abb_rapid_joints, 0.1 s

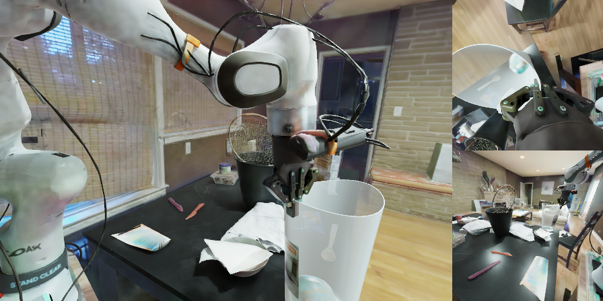R joints 39 -16 -84 -120 -15 125 -107, 390 -417 314, 13 -4 -99, -94 33 -14, 6. Camera -18 -613 530, 70 68 -21, 70 -71 2
MoveAbsJ [39.5,-16.0,-83.7,-120.3,-14.8,125.1,-107.1], vmax, fine, tool0;
g_MoveTo 5.9;

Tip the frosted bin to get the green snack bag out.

MoveAbsJ [30.6,-17.1,-71.6,-112.6,-15.0,114.3,-99.9], vmax, fine, tool0;
g_MoveTo 0.3;
